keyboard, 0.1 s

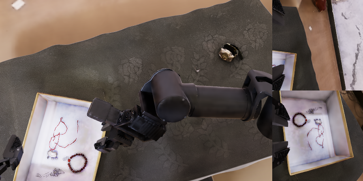R -105 996 124, -53 85 -1, 29 19 94, 34. L -368 868 116, -2 58 81, 100 4 0, 82. Camera 1165, 0 97 26, 100 0 0

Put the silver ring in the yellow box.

R> d3 r1 w3 z2
